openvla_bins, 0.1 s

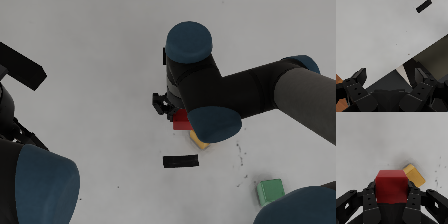R 36 8 941, 1 42 91, 100 0 -1, 45. L -233 46 636, 0 41 91, 84 49 -23, 85. Camera 962, 0 -42 -91

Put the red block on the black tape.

127 139 137 129 129 131 16 128 128 128 128 128 128 255
